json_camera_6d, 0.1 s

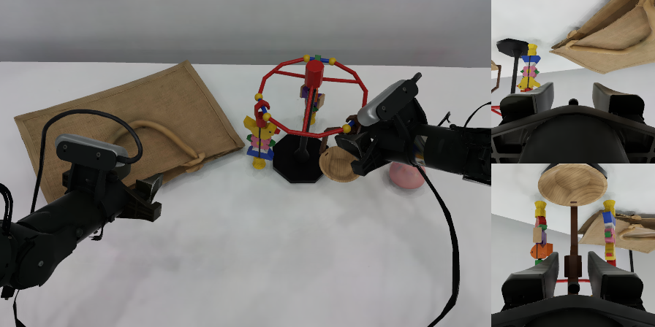R 171 -48 661, -56 -19 81, -72 59 -36, 32. L -157 17 605, 34 -34 88, -92 -32 23, 49. Camera 698, -2 -54 -84
{"right": {"position": [0.171, -0.048, 0.661], "rotation": [0.408, 0.786, 0.464, -0.720, 0.590, -0.365], "gripper": 0.032}, "left": {"position": [-0.157, 0.017, 0.605], "rotation": [-0.199, 0.886, 0.419, -0.919, -0.317, 0.234], "gripper": 0.049}}

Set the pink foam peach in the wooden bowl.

{"right": {"position": [0.174, -0.050, 0.662], "rotation": [0.417, 0.783, 0.462, -0.720, 0.594, -0.358], "gripper": 0.034}, "left": {"position": [-0.157, 0.017, 0.605], "rotation": [-0.199, 0.886, 0.419, -0.919, -0.317, 0.234], "gripper": 0.050}}
